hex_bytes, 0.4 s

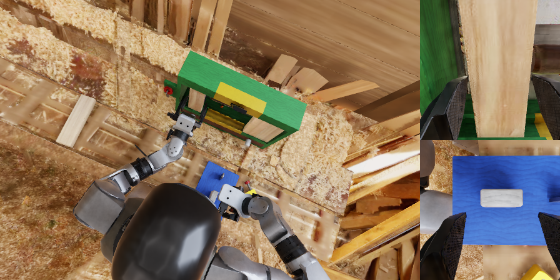R 164 771 -4, -50 85 15, 42 8 90, 63. L 79 727 298, 39 -7 92, 92 0 -39, 56. Camera 857, 16 96 23, 99 -16 0

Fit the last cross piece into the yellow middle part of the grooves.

8008008008008008003808088097FE8008008004D5
